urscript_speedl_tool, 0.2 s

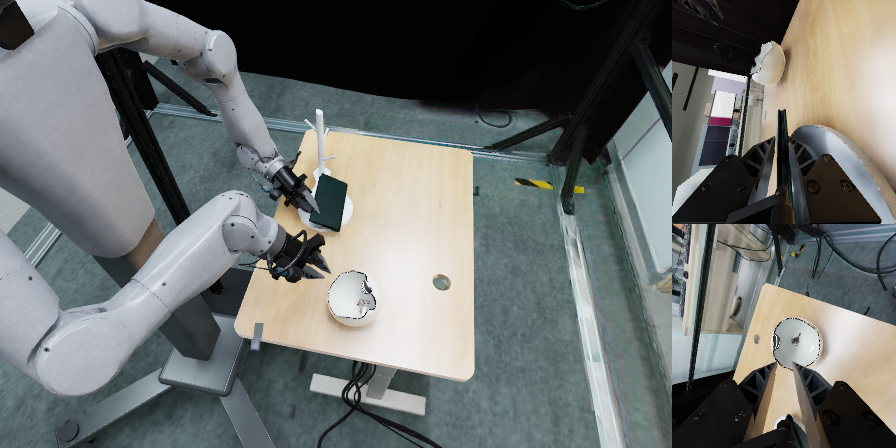R -22 765 437, 64 77 -2, -75 62 -24, 18. L -50 894 717, 71 34 -62, -38 92 6, 14. Camera 953, 0 80 60, 100 0 0

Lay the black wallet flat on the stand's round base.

speedl(in_tool([0.000, 0.000, 0.000, 0.00, 0.00, 0.00]), a=5) # right
rq_move(197) # right
speedl(in_tool([-0.006, 0.018, 0.007, 0.00, 0.00, 0.00]), a=5) # left
rq_move(167) # left
